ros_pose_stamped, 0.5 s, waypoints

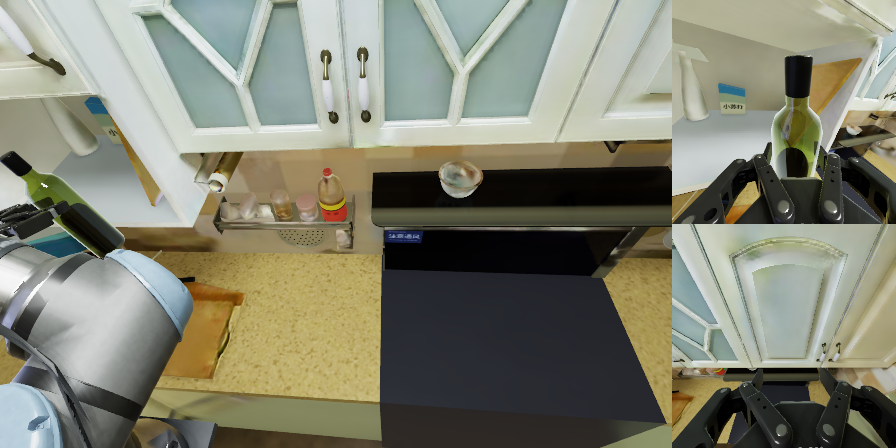R 370 -528 1194, 84 1 -55, 1 -100 0, 87. L 440 672 825, 88 -39 -27, -34 -92 19, 68. Camera -2 -1 1292, 64 14 -76, 9 -99 -11
right_pose: {position: {x: 0.3697, y: -0.5277, z: 1.1940}, orientation: {x: -0.880, y: -0.005, z: -0.475, w: 0.002}}
right_gripper: {position: 0.0875}
left_pose: {position: {x: 0.4405, y: 0.6718, z: 0.8251}, orientation: {x: 0.793, y: -0.087, z: 0.576, w: 0.180}}
left_gripper: {position: 0.0676}

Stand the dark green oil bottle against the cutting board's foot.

left_pose: {position: {x: 0.4360, y: 0.6932, z: 0.8750}, orientation: {x: 0.786, y: -0.086, z: 0.587, w: 0.177}}
left_gripper: {position: 0.0279}
